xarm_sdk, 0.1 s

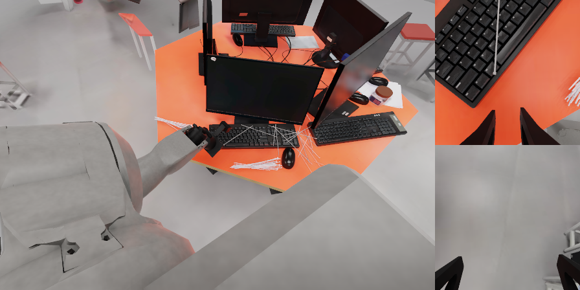R 594 -289 151, 78 -8 -63, 0 -99 13, 89. L 357 515 88, 50 11 -86, 13 -99 -5, 23. Base. Head 58 58. Camera 80 82 875, 30 47 -83, 84 -54 0
right.set_servo_cartesian([594.1, -289.3, 151.1, 168.4, -50.3, 9.1])
right.set_gripper_position(845)
left.set_servo_cartesian([357.3, 514.9, 88.2, -176.5, -30.8, 5.4])
left.set_gripper_position(222)
base.move(0.0, 0.0, 0.0)
head.move(58.4, 57.5)

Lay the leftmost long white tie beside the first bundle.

right.set_servo_cartesian([594.1, -289.3, 151.1, 168.5, -50.4, 9.0])
right.set_gripper_position(843)
left.set_servo_cartesian([355.6, 523.4, 78.4, -177.7, -30.8, 6.0])
left.set_gripper_position(231)
base.move(-0.2, 0.0, 0.0)
